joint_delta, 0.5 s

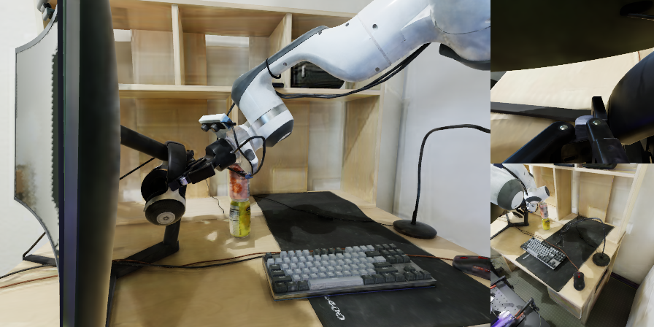R joints -6 52 39 -83 40 119 66, 579 466 215, -35 83 -43, 93 37 -4, 27. Camera 11 383 351, 98 -15 -16, -15 -99 0

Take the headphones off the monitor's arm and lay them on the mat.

R496488500488500501500474
